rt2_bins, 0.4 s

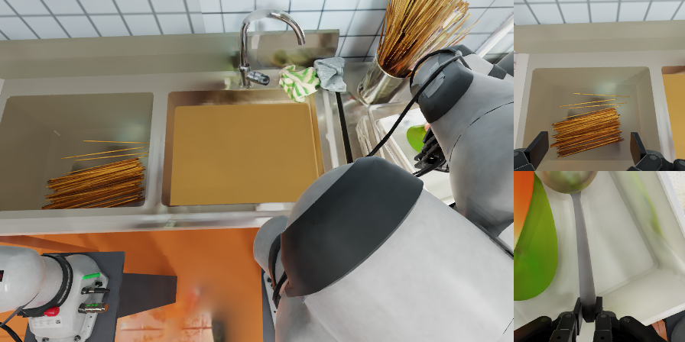R 251 -596 208, -9 7 -99, -97 23 11, 17. L 345 362 389, 45 0 -89, -1 -100 -1, 90. Camera -11 -193 882, 35 -1 -94, -2 -100 0

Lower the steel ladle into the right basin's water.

0 134 171 177 132 128 141 254 128 128 128 128 128 128 0
